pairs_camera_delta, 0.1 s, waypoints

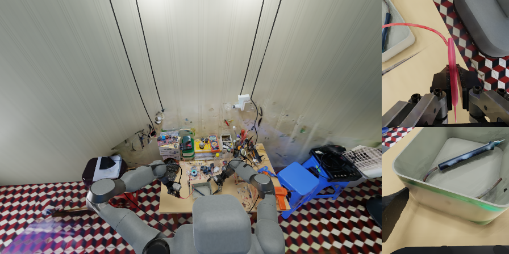R 142 492 1337, -70 70 15, -48 -61 63, 100. L -83 484 1178, 37 78 51, -40 62 -67, 8. Camera 1334, -3 -70 -71

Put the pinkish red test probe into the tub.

R: position x=+0 y=+0 z=+0 rotation rx=+0.2 ry=+0.8 rz=+0.4 | L: position x=+38 y=+1 z=-7 rotation rx=-1.1 ry=-4.2 rz=-4.1 grip=-8
